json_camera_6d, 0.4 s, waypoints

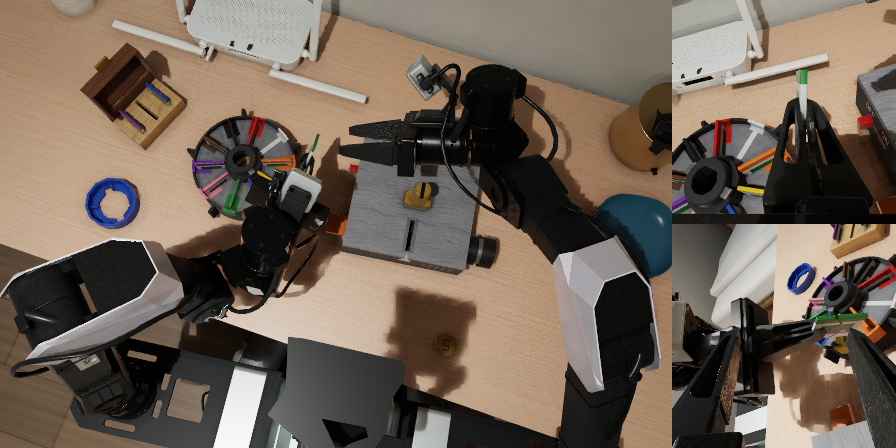R 23 -107 769, -98 -6 20, 20 -48 85, 64. L -41 -84 824, 30 -82 49, 90 42 15, 3. Camera 929, 0 -22 -98
{"right": {"position": [0.023, -0.107, 0.769], "rotation": [-0.047, -0.873, -0.485, 0.198, -0.484, 0.852], "gripper": 0.064}, "left": {"position": [-0.041, -0.084, 0.824], "rotation": [0.327, -0.389, -0.861, 0.895, 0.420, 0.149], "gripper": 0.003}}

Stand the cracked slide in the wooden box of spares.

{"right": {"position": [-0.003, -0.105, 0.713], "rotation": [0.105, -0.881, -0.462, 0.209, -0.434, 0.876], "gripper": 0.065}, "left": {"position": [-0.090, -0.106, 0.824], "rotation": [0.190, -0.525, -0.830, 0.977, 0.183, 0.108], "gripper": 0.000}}
